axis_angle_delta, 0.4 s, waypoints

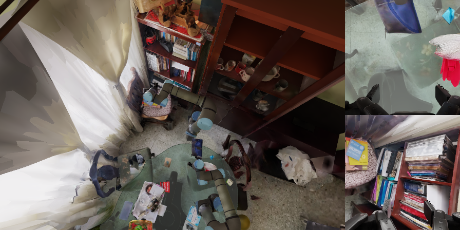R 352 -684 444, -27 -61 -75, -30 -69 66, 55. L 136 62 186, 0 0 -100, -85 53 0, 88. Camera 366 152 2058, -6 -32 -94, -98 19 0

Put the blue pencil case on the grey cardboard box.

right position: 2.1 4.3 -12.9; rotation: 0.67 -0.07 -0.73 13.8; gripper: 5.5
left position: 0.0 0.0 0.0; rotation: 0.94 -0.08 -0.34 0.1
